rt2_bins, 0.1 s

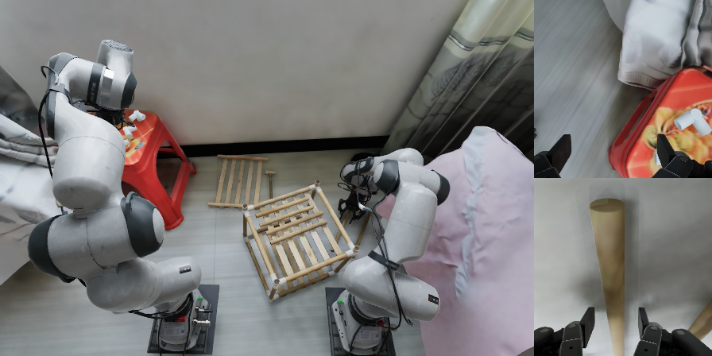R 443 -392 16, -52 27 -81, -46 -89 0, 50. L 411 563 616, -25 43 -87, 87 50 0, 89. Camera -170 26 1345, 54 0 -84, 2 -100 2

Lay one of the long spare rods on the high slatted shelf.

0 128 128 128 128 128 129 113 128 128 128 128 128 128 0
